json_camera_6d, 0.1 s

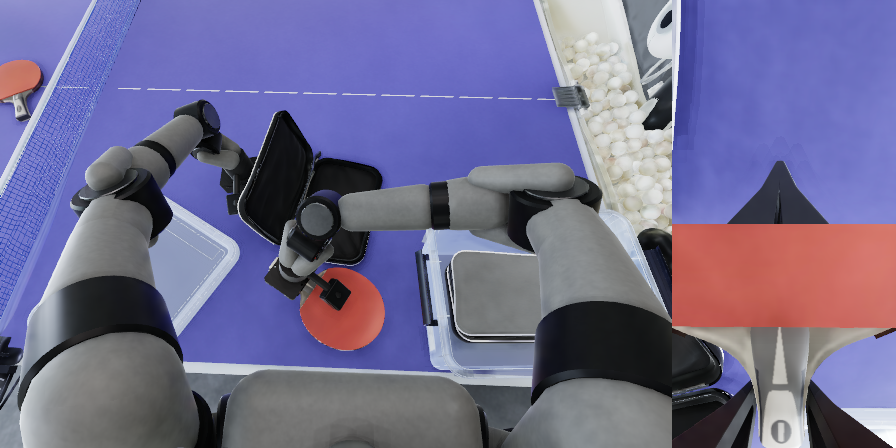R -87 104 715, -16 31 94, -54 77 -35, 30. L -185 -76 853, 24 47 85, -97 15 19, 0. Camera 775, 0 -42 -91
{"right": {"position": [-0.087, 0.104, 0.715], "rotation": [0.825, 0.563, -0.047, -0.542, 0.765, -0.347], "gripper": 0.030}, "left": {"position": [-0.185, -0.076, 0.853], "rotation": [0.037, 0.873, -0.487, -0.971, 0.146, 0.188], "gripper": 0.000}}

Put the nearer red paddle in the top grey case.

{"right": {"position": [-0.068, 0.082, 0.723], "rotation": [0.750, 0.657, -0.085, -0.645, 0.696, -0.315], "gripper": 0.000}, "left": {"position": [-0.185, -0.075, 0.853], "rotation": [0.037, 0.872, -0.487, -0.971, 0.147, 0.188], "gripper": 0.000}}
